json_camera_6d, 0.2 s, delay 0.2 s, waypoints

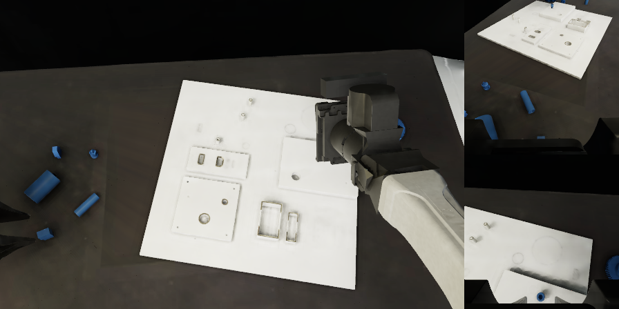R 177 -22 735, -10 -36 93, 99 -12 6, 34. L -348 127 672, 78 -10 62, 40 83 -38, 42. Camera 735, 1 -42 -91
{"right": {"position": [0.177, -0.022, 0.735], "rotation": [-0.089, -0.925, -0.369, 0.991, -0.121, 0.065], "gripper": 0.034}, "left": {"position": [-0.348, 0.127, 0.672], "rotation": [0.482, -0.544, -0.687, 0.403, 0.834, -0.377], "gripper": 0.042}}

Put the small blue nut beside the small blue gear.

{"right": {"position": [0.177, -0.016, 0.766], "rotation": [-0.080, -0.944, -0.320, 0.993, -0.105, 0.060], "gripper": 0.035}, "left": {"position": [-0.348, 0.126, 0.671], "rotation": [0.483, -0.543, -0.686, 0.400, 0.834, -0.379], "gripper": 0.042}}
